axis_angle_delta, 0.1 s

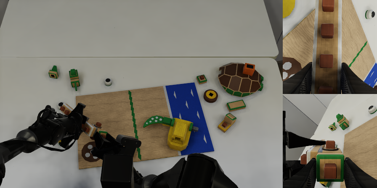R 266 117 125, 82 55 -16, 30 -65 -70, 30. L 318 190 112, 58 -22 -78, 69 -37 62, 31. Camera -239 -34 1082, 58 3 -82, 6 -100 0

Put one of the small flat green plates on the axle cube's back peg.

right position: -0.2 0.2 -0.1; rotation: 0.43 0.89 -0.12 1.2; gripper: 0.0
left position: -0.1 0.1 -0.1; rotation: 0.88 0.09 -0.47 0.4; gripper: 0.0
